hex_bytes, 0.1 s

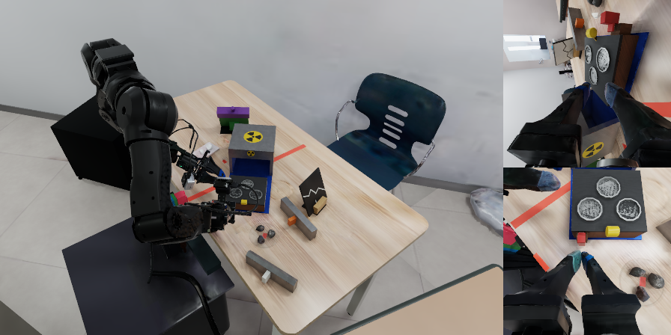R -79 767 636, 8 71 70, 99 0 -11, 0. L -101 748 750, 88 41 -23, -41 91 4, 22. Camera 825, 0 68 73, 100 0 0

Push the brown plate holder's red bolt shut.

82380082C800800800FFF800800800800800800C3A
